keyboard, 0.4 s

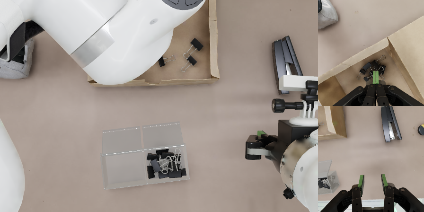R 207 675 -35, 0 99 17, 100 0 0, 36. L -63 734 190, -27 96 13, 42 0 91, 0. Camera 805, 1 100 3, 100 -1 0

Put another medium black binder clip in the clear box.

R> x1 L> d5 r21 s5 k5 e32 l5
